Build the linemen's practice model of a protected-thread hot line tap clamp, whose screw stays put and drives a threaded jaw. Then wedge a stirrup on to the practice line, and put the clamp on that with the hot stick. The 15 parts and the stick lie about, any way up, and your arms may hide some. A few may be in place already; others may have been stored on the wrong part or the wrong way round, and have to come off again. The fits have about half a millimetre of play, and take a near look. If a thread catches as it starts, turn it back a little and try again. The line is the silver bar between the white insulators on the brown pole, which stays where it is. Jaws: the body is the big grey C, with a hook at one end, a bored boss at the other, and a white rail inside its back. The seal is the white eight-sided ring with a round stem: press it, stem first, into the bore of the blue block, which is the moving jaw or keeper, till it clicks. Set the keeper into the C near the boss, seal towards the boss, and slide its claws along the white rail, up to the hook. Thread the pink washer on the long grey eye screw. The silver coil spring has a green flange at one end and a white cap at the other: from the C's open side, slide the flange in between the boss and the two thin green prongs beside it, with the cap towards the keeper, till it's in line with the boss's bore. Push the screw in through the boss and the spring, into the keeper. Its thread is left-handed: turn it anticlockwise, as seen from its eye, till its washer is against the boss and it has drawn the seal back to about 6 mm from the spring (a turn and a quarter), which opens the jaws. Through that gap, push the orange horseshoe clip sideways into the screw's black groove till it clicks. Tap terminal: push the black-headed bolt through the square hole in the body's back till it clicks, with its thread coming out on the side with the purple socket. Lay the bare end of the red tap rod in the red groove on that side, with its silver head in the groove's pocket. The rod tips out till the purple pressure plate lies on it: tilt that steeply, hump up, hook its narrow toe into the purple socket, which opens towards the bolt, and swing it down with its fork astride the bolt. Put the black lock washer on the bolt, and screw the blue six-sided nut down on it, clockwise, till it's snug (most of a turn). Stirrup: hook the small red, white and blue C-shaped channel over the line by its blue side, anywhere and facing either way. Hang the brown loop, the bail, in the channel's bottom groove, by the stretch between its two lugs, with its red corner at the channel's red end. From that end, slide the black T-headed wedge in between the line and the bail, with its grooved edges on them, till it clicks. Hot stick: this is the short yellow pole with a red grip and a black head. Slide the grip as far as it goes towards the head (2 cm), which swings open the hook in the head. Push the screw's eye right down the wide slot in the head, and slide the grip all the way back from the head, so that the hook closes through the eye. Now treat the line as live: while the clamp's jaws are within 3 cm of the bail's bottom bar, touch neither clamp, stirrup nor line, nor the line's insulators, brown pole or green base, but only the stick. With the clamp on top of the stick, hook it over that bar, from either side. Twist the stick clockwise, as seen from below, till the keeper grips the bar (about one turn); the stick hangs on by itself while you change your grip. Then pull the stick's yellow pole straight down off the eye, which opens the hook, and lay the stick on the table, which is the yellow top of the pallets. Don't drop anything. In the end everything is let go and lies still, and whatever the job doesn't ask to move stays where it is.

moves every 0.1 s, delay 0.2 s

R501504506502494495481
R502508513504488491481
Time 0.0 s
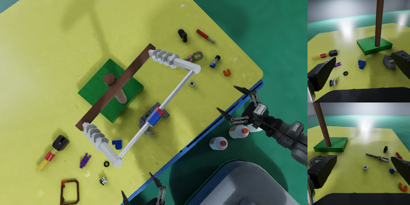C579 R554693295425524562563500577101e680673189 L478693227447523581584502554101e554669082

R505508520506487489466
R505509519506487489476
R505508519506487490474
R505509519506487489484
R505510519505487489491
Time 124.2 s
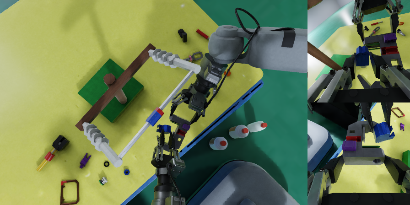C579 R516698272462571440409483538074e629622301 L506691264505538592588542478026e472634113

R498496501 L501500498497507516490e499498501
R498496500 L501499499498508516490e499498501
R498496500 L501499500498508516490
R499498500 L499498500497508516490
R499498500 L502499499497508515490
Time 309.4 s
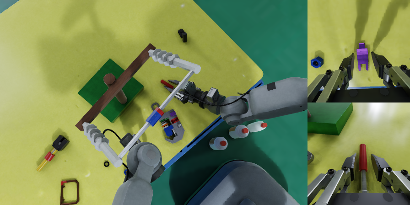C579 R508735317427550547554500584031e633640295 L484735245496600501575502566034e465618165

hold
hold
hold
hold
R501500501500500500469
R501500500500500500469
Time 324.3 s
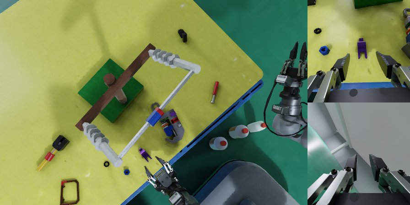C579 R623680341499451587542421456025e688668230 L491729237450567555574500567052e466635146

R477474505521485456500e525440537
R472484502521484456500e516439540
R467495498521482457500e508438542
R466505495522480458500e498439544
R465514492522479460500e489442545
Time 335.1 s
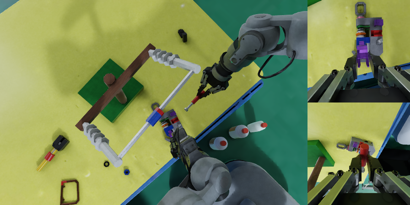C579 R533697294465587464571500429013e638591299 L514717260479592534587502550021e468624172

R487522477499509500490 L518489521494504495490e509486527
R494526481499509499490 L508493514e505486517
R498531485500510500490 L499497506
R502533485499509499490 L498502499
R503522488499506499490
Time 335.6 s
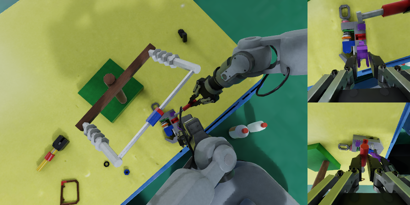C579 R527707288458587472557501418013e636595300 L522714267487596526589500545021e471620182

R500518494500504500490
R499517496499503500490 Le500490504
R501518496499502500490 Le501489504
R500514499500502500490
R500512499
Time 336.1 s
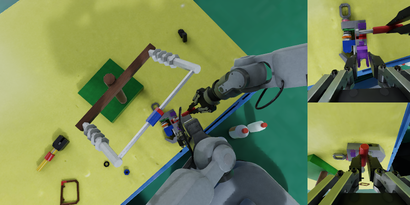C579 R528718284456586475549500413013e636601301 L521714266487596526589500545021e471619182

R500510499500502500490
R500508500
R500508498
R500508499
R500508500500502499490 Le501494503
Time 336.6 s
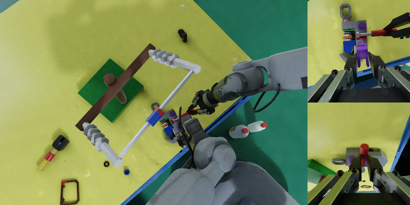C579 R528723283455586477547500411013e635604301 L521714266487596526589500545021e471617182

R500505501 Le501493503
R499502500
hold
hold
hold
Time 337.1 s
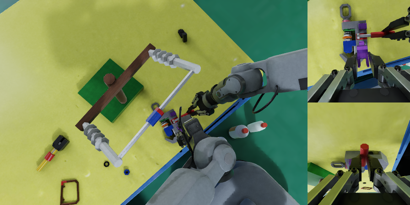C579 R528725283456587477545500411013e634605301 L521714266486596526589500545021e471615183

R499502501500500501490
R499504501
R500506501501499501490
R500506501
R500506500501500501490
R500506501
R502506500
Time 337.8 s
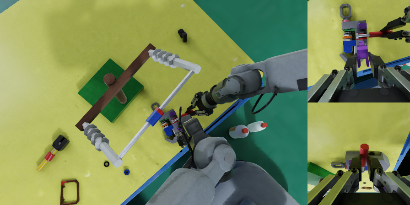C579 R527727283454586478546501411013e633606301 L521714266486596526589500545021e471615183

R502506501
R501506500
R501506500
R501506500
R501507500
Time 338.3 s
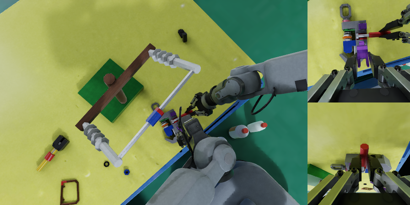C579 R527729283453586478545502411013e633607301 L521714266486596526589500545021e471615183

R502506500
R502504500
R502503500
R502503500
R502503500
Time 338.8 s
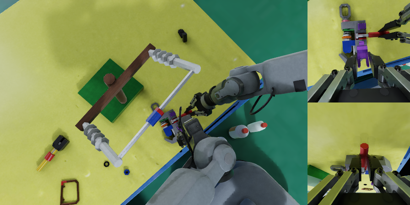C579 R527730283453586478545502411013e632608301 L521714266486596526589500545021e471615183

R502502499
hold
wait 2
L498495508494500497490
L497490515488501494490
L491493522493500497490
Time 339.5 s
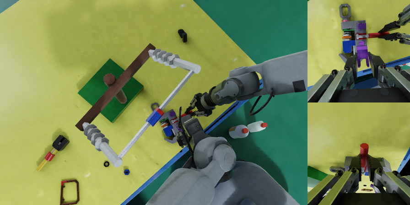C579 R527731283454586478546502411013e632608301 L522715266488596523589500545021e472615184

L491503516
L496509506498500499490e503515502
L498509503e502516501
L499507505
L500506505499500499490
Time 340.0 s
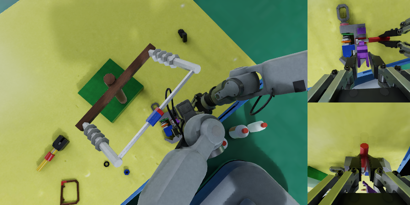C579 R527731283454586478546502411013e632608301 L519715271492599514590501544021e475616189

L500506504
L499506504499500499490
L500505502
L500502501
hold
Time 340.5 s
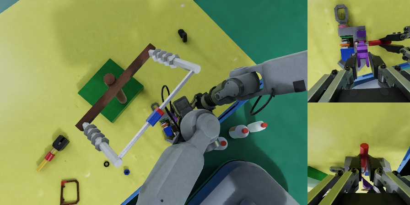C579 R527731283454586478546502411013e632608301 L519718274493599512590501544021e476619190

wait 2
L500503500
L500505501501499499490
L500506502
L499506502501499500490
L498506502502499500490
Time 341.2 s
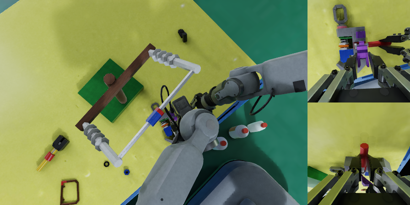C579 R527731283454586478546502411013e632608301 L519719274494599513590500544021e476620190

L500506501e499511495
L500505499e499509496
hold
hold
hold
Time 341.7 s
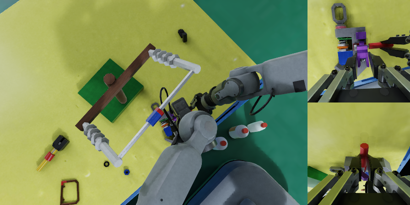C579 R527731283454586478546502411013e632608301 L519722275494599514589499545021e476623189

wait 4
L499500501
L498500501
L498501502501500501490
L499501503
L500502502502500501490
L499502502504500502490
L500502501504500502490
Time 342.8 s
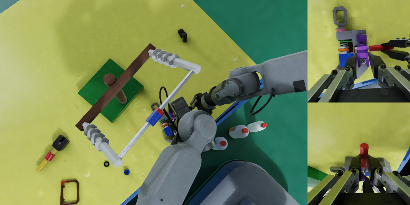C579 R527731283454586478546502411013e632608301 L518722276493599516589499545021e476623189

L500502501504500502490
hold
hold
hold
hold
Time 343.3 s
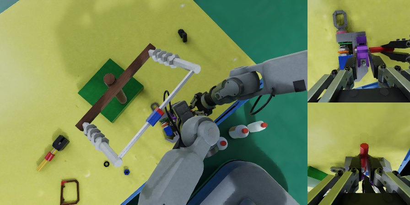C579 R527731284453586478545502411013e632608301 L518722277491597521589499545021e475624188

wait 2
L500501500504500502490
L500502500507500504490
L501502499508500505490
L501502499509499505490
L501503499510499505490
L501503498510500505490
